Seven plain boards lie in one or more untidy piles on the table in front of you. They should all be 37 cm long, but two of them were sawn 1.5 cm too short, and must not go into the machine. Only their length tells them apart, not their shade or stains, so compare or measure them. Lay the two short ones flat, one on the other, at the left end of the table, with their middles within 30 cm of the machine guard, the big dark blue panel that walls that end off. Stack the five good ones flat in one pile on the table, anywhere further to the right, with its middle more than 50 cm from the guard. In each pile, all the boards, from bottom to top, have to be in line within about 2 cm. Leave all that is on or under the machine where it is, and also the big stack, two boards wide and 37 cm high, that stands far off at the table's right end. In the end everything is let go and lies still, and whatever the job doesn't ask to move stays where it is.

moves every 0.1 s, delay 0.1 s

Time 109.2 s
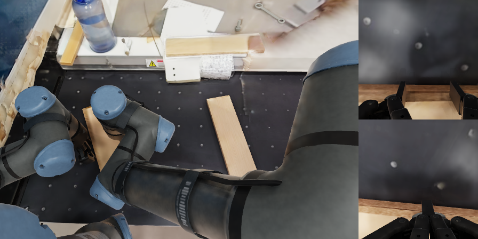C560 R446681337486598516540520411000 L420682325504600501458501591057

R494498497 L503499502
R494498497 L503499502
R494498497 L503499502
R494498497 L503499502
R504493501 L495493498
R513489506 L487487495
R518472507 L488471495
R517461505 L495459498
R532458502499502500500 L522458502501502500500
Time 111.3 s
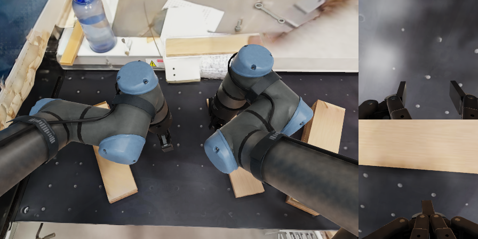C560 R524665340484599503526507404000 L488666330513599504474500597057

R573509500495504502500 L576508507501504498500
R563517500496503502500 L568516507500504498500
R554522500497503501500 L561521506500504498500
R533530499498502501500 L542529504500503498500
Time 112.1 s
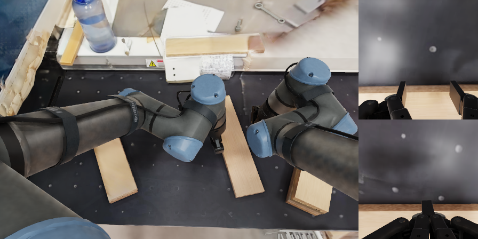C560 R556681340482598497520501402000 L524681334516599504481499598057

R499505500 L501506500
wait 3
R499504500 L500505500
R498509500 L500509500
R497511500 L502512500
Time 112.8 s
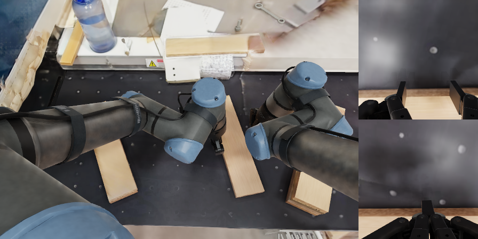C560 R556683339482598497520501402000 L525684334517599504481499598057

R497510499 L503510500
R495505498 L506505501
R492502498 L508499502
R493500499 L507497502
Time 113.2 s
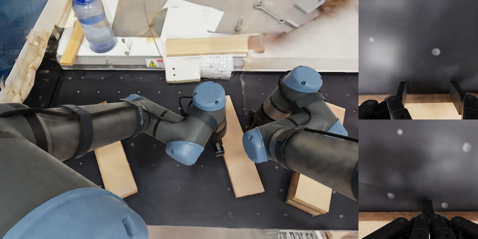C560 R554686339482598497520501402000 L526687334516599504481499598057

R495499499 L504498501
R496497499 L505496500
R496495499 L504494500
R496490499 L504488500
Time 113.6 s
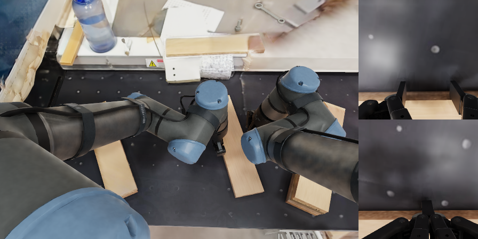C560 R554686339482598497520501402000 L526687334515599503481500598057

R495485500 L504482501
R495477501 L505474502
R495472501 L505469502
R496466501 L505464502
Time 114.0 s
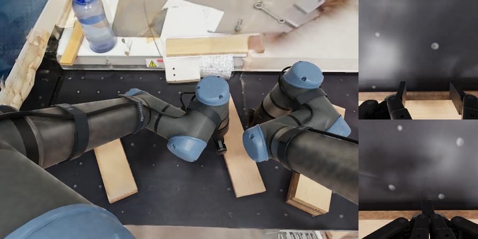C560 R554681339483598497520500402000 L526682334515599503481500598057

R496464501 L505462502
R496476501 L505474502
R496489501 L505486502
R496498500 L504496501
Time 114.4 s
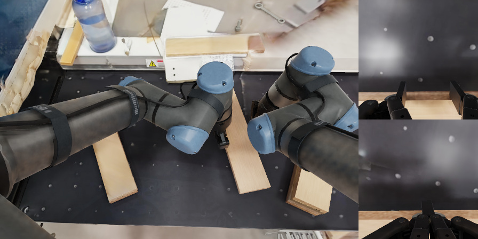C560 R554671339483598497520500402000 L526672334515599503481500598057

R496499500 L504496501
R496499500 L504496501
R496499500 L504496501
R496499500 L504496501
R496499500 L504496501
R496499500 L504496501
R496499500 L504496501
R496499500 L504496501
R496499500 L504496501
R499492499500501501500 L507490501
R502486498 L510484500501502499500
R509478496500504501500 L516476500501504499500
R512476495500504501500 L519473500501505499500
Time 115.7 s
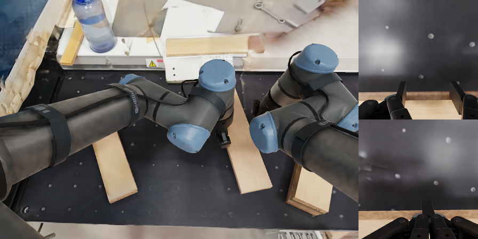C560 R555668338483598497518500402000 L527669334515599503482500598057

R520473493500507501500 L527470499501507498500
R525473491500508501500 L532470498501508498500
R535474487500510501500 L542471497501511498500
R540477485500511501500 L547475496500512499500
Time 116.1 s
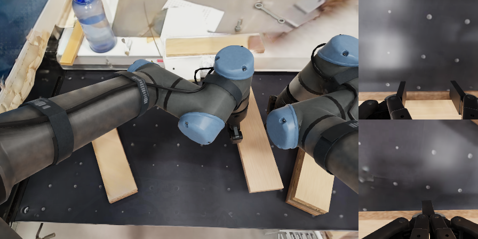C560 R564659336482598498509500400000 L536660333516599502491499600057

R544482484500513501500 L552481496500514499500
R545486484500513501500 L553485495500514499500
R546491483500514501500 L555490494500515498500
R546493482500514501500 L556492493500514498500
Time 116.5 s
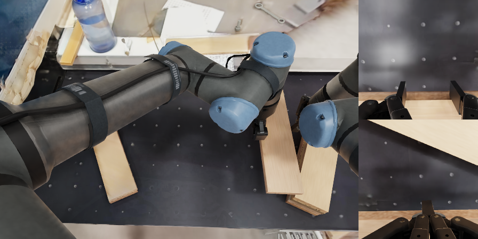C560 R581653330482598501493500400000 L553654332516599499507499600057

R546496482501514501500 L556496493500515499500
R547498482501514501500 L557497493500515499500
R546502483501513501500 L557501493500515499500
R545505484500514501500 L557503493500514499500
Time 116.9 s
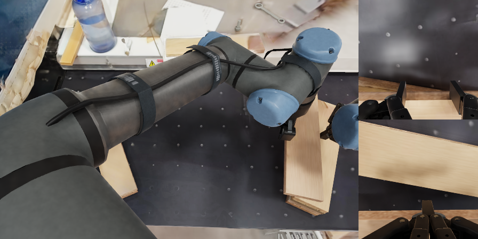C560 R599652323483598505475501403000 L572653331515599497525499597057

R541511485500513501500 L552510492500513499500
R538516486500512501500 L549514492499513499500
R526523490500508501500 L537522493499509499500
R518527494501505501500 L527525495499507499500
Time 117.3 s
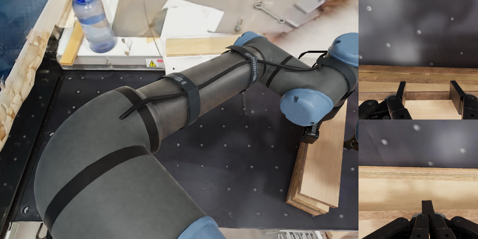C560 R615656318484598507460500408000 L589657329515599494540500592057

R506527498 L515525495500503499500
R502523499 L510521496
R498516501 L505515496
R498513501 L505512496
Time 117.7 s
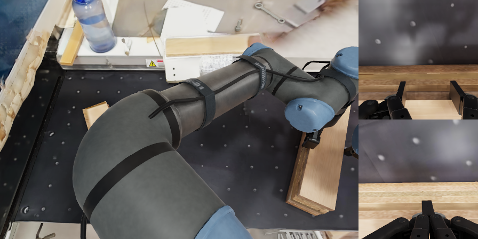C560 R619665316484598508457501410000 L593666329514599493544500590057

R497507501 L504505496
R497503501 L504502496
R497500501 L504499496
R497499501 L504499496
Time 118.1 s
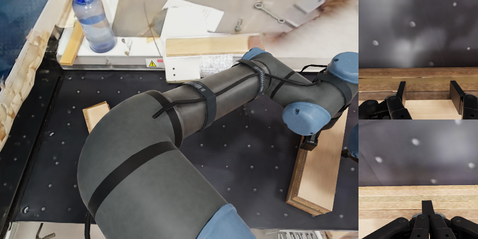C560 R619668316484598508457501410000 L594669329514599493544500590057

R497499501 L504499496
R497499501 L504499496
R497500501 L504499496
R497500501 L504499496
R505493497500500501540 L495493502500501499530
R513487493500500501540 L487487507500501499530
R516467492500500500540 L485467509500500499529
R511454495500500500540 L489452508500500499515
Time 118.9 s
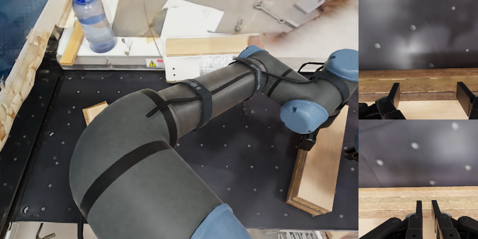C560 R621665315483598508457500410020 L591666330515599493544500590079

R510436496500500500540 L490435506
R513432494500500500540 L487429507
R515434493501500500536 L486431508
R514441493501500500522 L487437508
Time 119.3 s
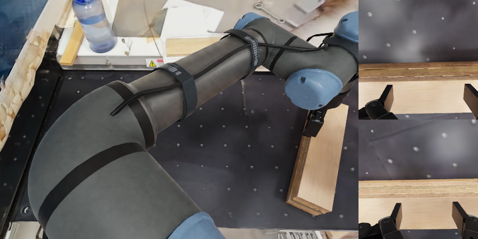C560 R626643313483598508457500410072 L587644332515599493545500589087

R511454494500500500509 L489452507
R509462496 L491460506
R505481498 L495478503
R503492499 L498489502
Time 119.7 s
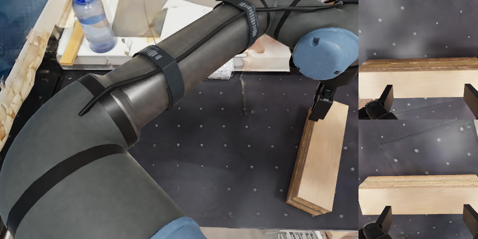C560 R629626311483598508457500410088 L583628334515599493545500590087

L500498500
L500498500
hold
hold
